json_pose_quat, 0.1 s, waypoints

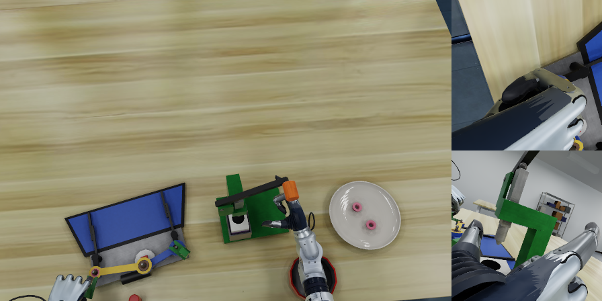R 335 -50 172, 18 94 28, 90 -27 34, 92, tips 24 40 136, 26 154 125, -1 78 86, -15 79 84, -29 84 78. L 162 399 84, 6 -1 -100, 98 -17 6, 21, tips -4 82 131, -8 117 132, 4 82 83, 18 84 81, 32 88 73. Camera 71 45 1030, 43 0 -90, -5 -100 -2
{"right": {"position": [0.335, -0.050, 0.172], "rotation": [0.393, -0.386, -0.457, -0.699], "gripper": 0.092, "thumb": [0.024, 0.040, 0.136], "index": [0.026, 0.154, 0.125], "middle": [-0.001, 0.078, 0.086], "ring": [-0.015, 0.079, 0.084], "little": [-0.029, 0.084, 0.078]}, "left": {"position": [0.162, 0.399, 0.084], "rotation": [0.024, 0.765, 0.643, 0.018], "gripper": 0.021, "thumb": [-0.004, 0.082, 0.131], "index": [-0.008, 0.117, 0.132], "middle": [0.004, 0.082, 0.083], "ring": [0.018, 0.084, 0.081], "little": [0.032, 0.088, 0.073]}}

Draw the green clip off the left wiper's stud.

{"right": {"position": [0.336, -0.050, 0.172]}, "left": {"position": [0.150, 0.402, 0.101], "rotation": [0.024, 0.768, 0.640, 0.023], "gripper": 0.000}}
